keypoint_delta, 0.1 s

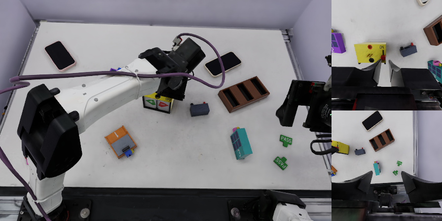R 341 448 219, 5 72 69, 100 -1 -7, 95. L 41 591 351, 13 87 48, 97 -1 -24, 27. Camera 698, 3 90 44, 100 -3 0

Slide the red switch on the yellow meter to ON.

R500500500496500501505500500 L499509508472502504524501491
